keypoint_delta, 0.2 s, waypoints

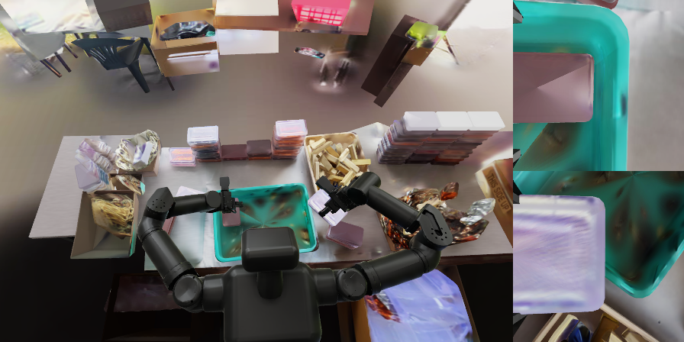R 324 1179 412, -13 98 14, 73 0 68, 90. L -154 1323 464, -3 98 20, 99 0 11, 106. Camera 1436, -1 89 46, 100 1 0

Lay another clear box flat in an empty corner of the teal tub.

R500499501512500512490500490 L495498504504498509497500496
